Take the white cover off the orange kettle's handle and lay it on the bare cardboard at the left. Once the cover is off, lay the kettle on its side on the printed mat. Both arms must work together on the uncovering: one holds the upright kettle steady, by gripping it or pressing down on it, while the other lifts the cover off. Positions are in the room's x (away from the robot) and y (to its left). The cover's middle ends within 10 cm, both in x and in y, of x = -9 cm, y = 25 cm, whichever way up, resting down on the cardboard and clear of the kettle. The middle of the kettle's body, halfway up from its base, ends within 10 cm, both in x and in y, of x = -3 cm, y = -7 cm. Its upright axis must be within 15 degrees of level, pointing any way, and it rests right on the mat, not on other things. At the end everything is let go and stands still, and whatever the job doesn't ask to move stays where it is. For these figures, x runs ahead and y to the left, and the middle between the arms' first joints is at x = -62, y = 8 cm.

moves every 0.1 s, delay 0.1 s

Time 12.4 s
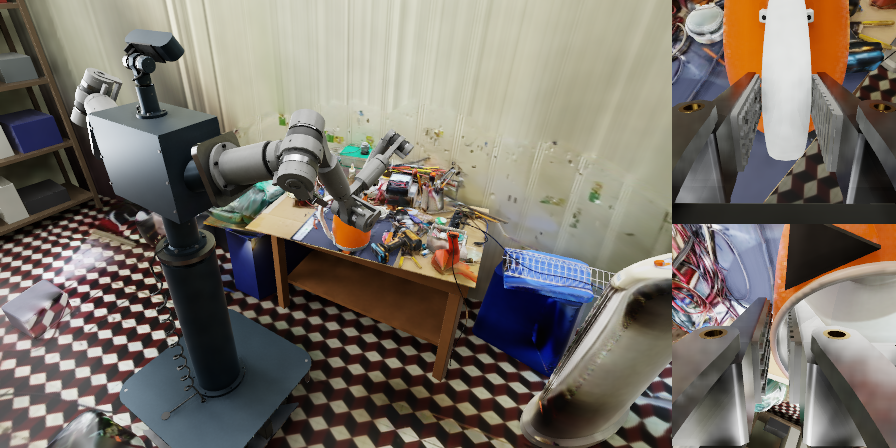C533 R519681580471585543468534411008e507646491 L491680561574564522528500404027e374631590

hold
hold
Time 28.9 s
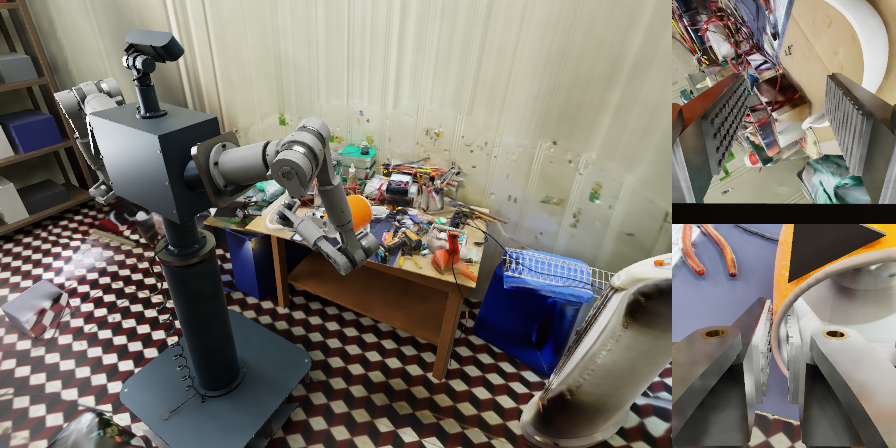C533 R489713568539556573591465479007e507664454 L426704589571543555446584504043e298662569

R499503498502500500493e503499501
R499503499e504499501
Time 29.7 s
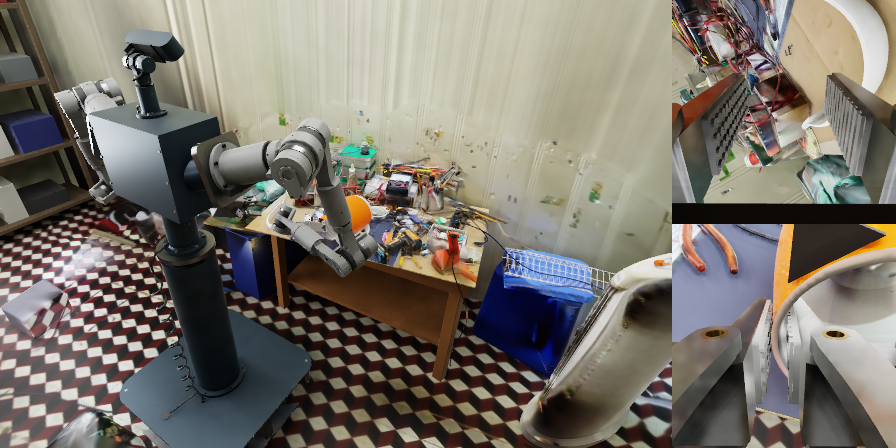C533 R488715567540551576590463477007e507664452 L426704589571543555446584504043e298662569

R499503498501501500493
R499502499502501500493
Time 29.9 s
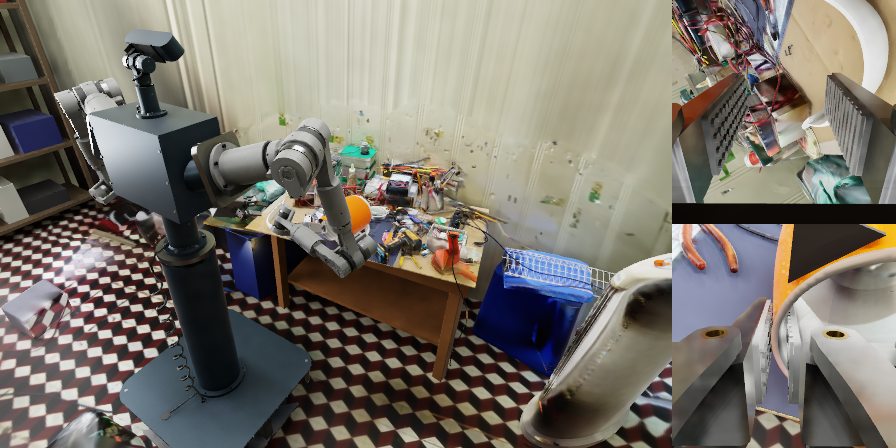C533 R488715567540551576590463477007e506664452 L426704589571543555446584504043e298662569

R499502499e502499503
R499503499501500499493e503498504
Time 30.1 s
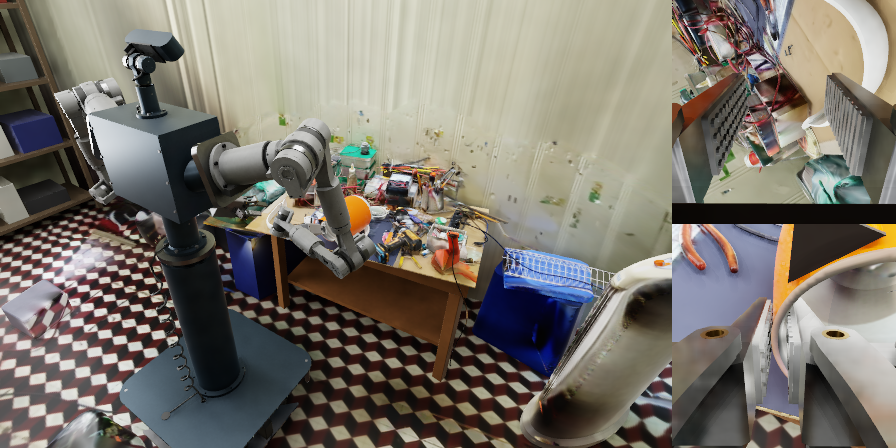C533 R488715566541550577590463476007e506664452 L426704589571543555446584504043e298662569

hold
hold
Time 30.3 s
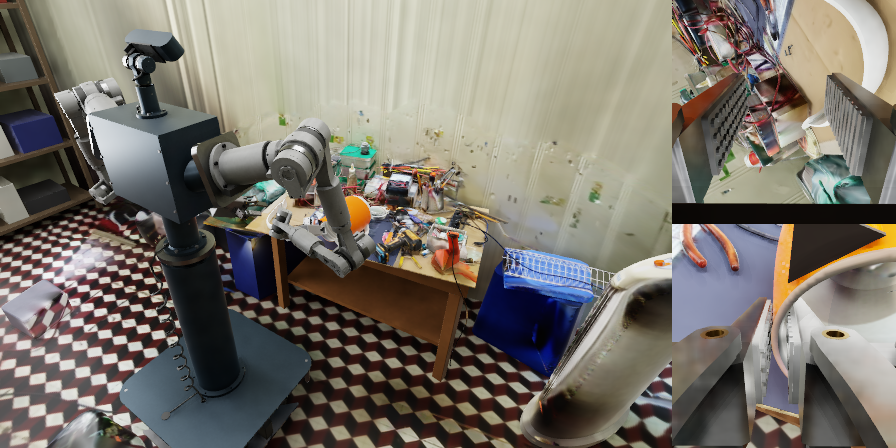C533 R488716566541549577589462477007e506664453 L426704589571543555446584504043e298662569

hold
hold
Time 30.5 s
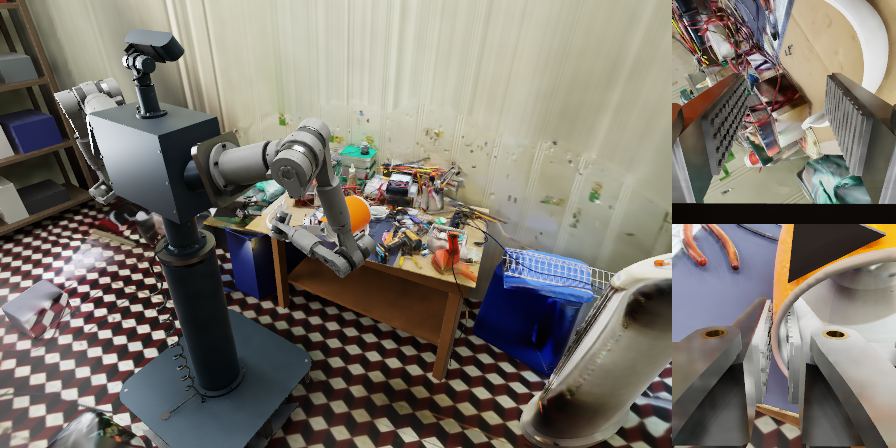C533 R488716566541549577589462476007e506664453 L426704589571543555446584504043e298662569

hold
R500500500500500501527
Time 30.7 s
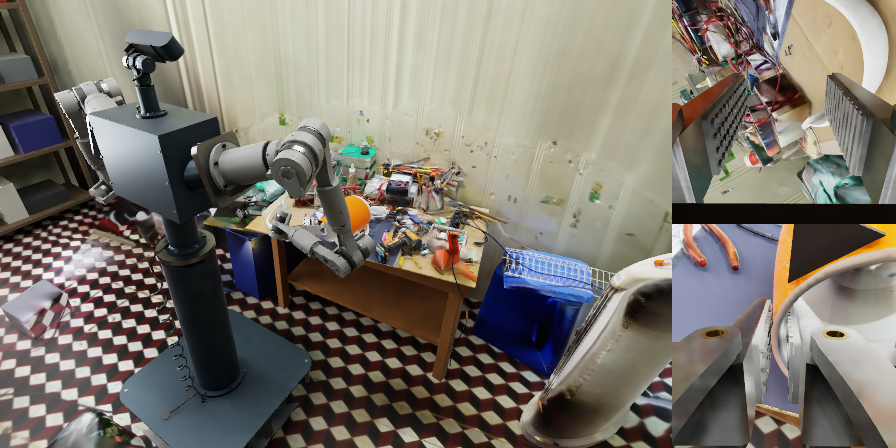C533 R488716566541549577589462476007e506664453 L426704589571543555446584504043e298662569

R501500500500500500527
R500500500500500500524
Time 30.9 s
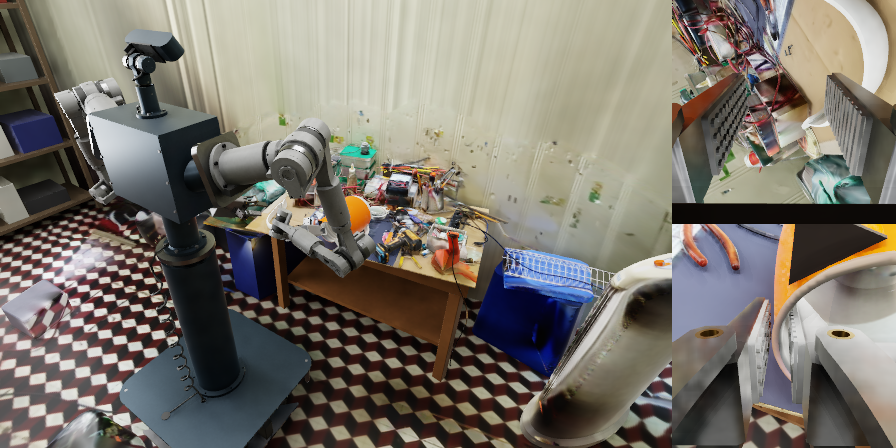C533 R488716566541549577590462476027e506664453 L426704589571543555446584504043e298662569

R499500500500500500507
hold
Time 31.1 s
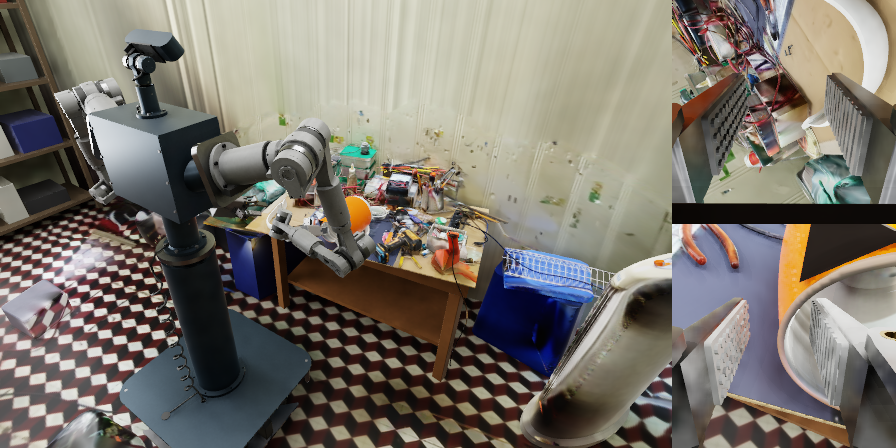C533 R488716566541549577589462476033e506664453 L426704589571543555446584504043e298662569

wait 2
R498497495
R496494490
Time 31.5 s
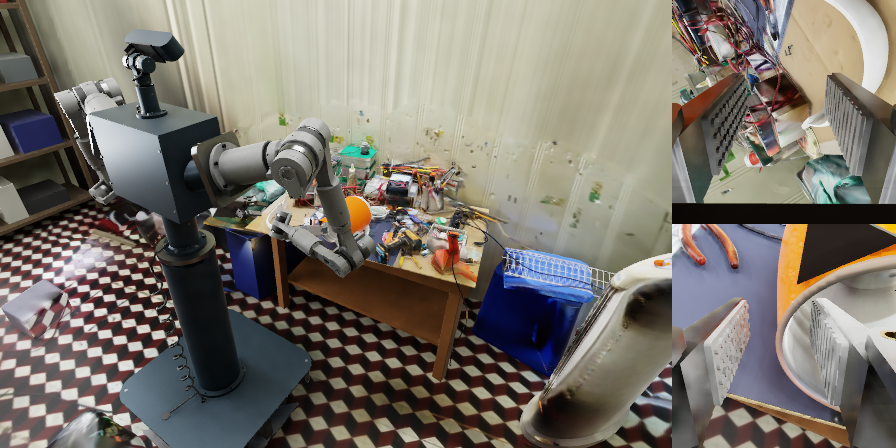C533 R488715566541549577590463476033e506664452 L426704589571543555446584504043e298662569

R494494489
R494494491
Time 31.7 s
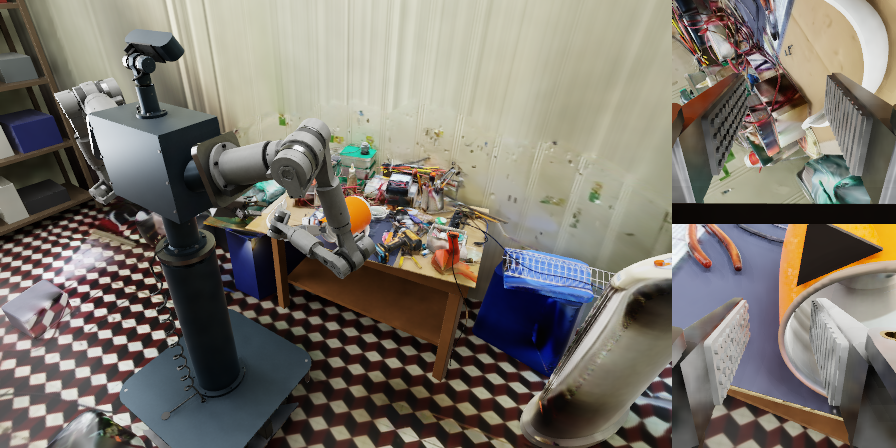C533 R486714563541549577590463476033e506665451 L426704589571543555446584504043e298662569

R494494491
R494493490
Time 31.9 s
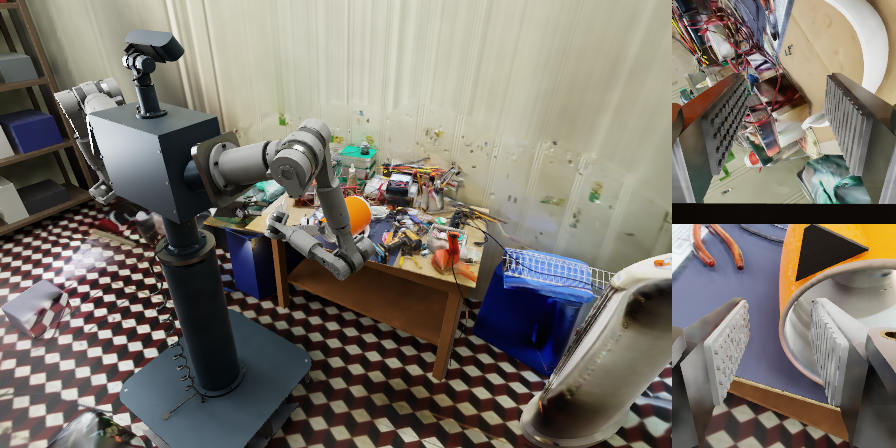C533 R485713561541549577590463476033e506665450 L426704589571543555446584504043e298662569

R494493489
R495494490
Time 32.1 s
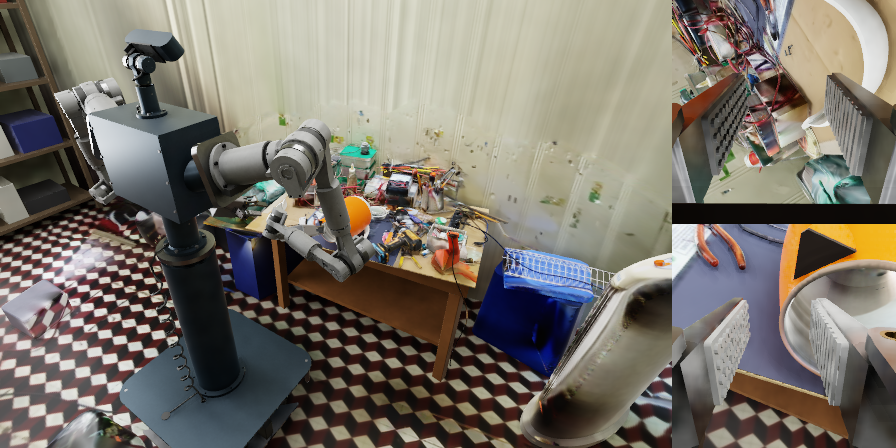C533 R484711559541549577590463476033e506665448 L426704589571543555446584504043e298662569

R496492493
R497489494e505498503
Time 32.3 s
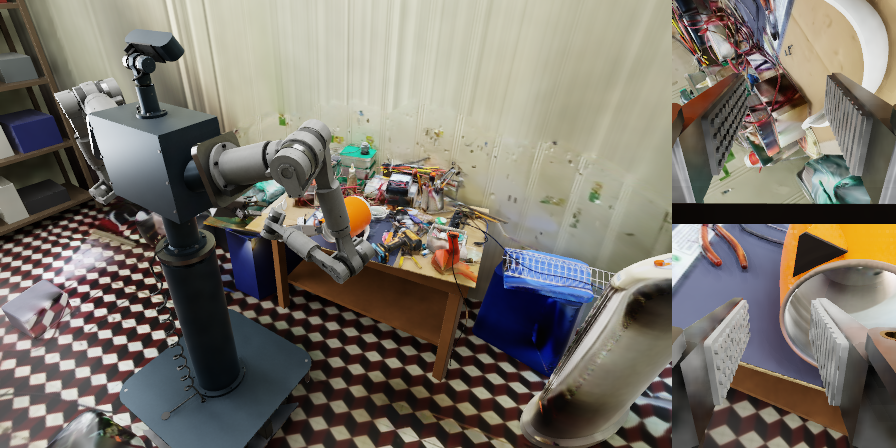C533 R483709557541549577590463476033e506665448 L426704589571543555446584504043e298662569

R497488495e506498505
R497490497
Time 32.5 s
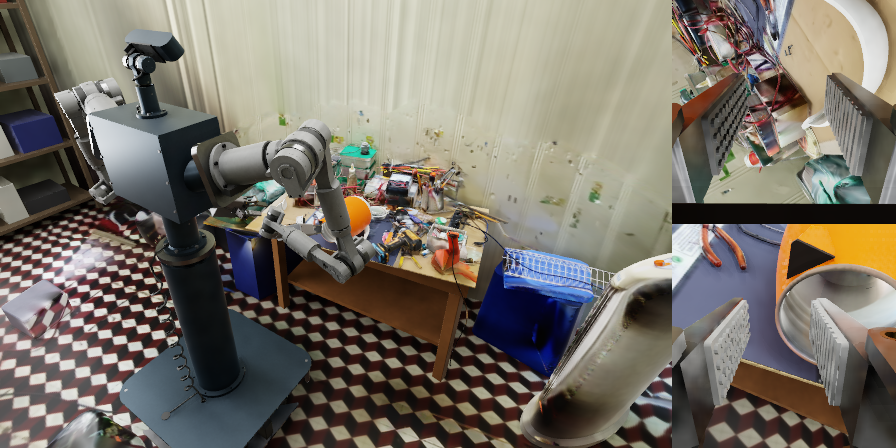C533 R483707556541549577590463476033e506665448 L426704589571543555446584504043e298662569

R498490497
R498488498
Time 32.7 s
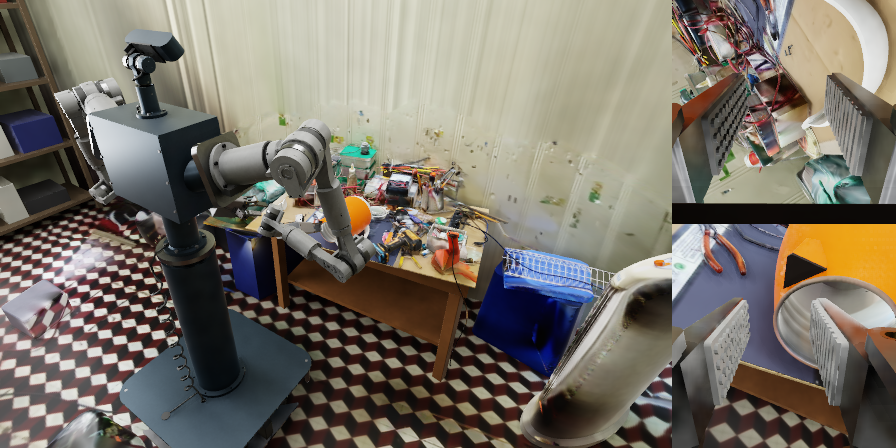C533 R482705555541549577590463476033e507665448 L426704589571543555446584504043e298662569

R498487498
R499488498e506497507
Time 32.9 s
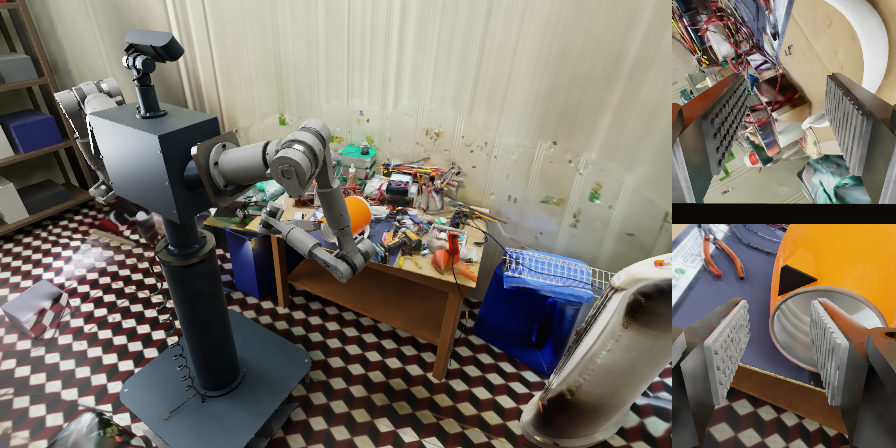C533 R482702555541549577589463476033e507665449 L426704589571543555446584504043e298662569

R499495499e506497507
R500498501
